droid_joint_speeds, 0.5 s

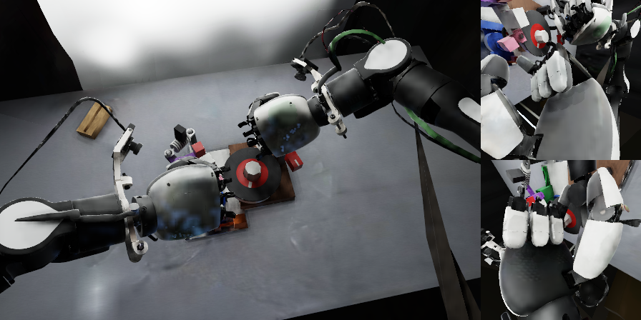R joints -20 -81 106 -110 73 -31, 533 -93 118, 13 0 -99, 30 -95 5, 24, tips 43 99 69, 46 48 73, 27 74 4, 40 74 -9, 51 73 -27. L joints 21 -54 52 104 -29 18, 404 76 156, 1 -1 -100, 1 -100 1, 14, tips 36 -93 67, 35 -52 68, 12 -75 5, 24 -77 -10, 38 -77 -26. Camera 224 18 640, 42 -7 -90, -16 -99 0

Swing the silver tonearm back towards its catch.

[-0.05, -0.01, 0.01, 0.05, -0.01, -0.07, 1.00, 0.000, 0.000, 0.000, 0.000, 0.000, 0.000, 0.000, 0.000, 0.000, 0.000, 0.000, 0.000, 0.000, 0.000, 0.000, 0.00, 0.00, 0.00, 0.00, 0.00, 0.00, 0.80, 0.000, 0.000, 0.000, 0.000, 0.000, 0.000, 0.000, 0.000, 0.000, 0.000, 0.000, 0.000, 0.000, 0.000, 0.000]
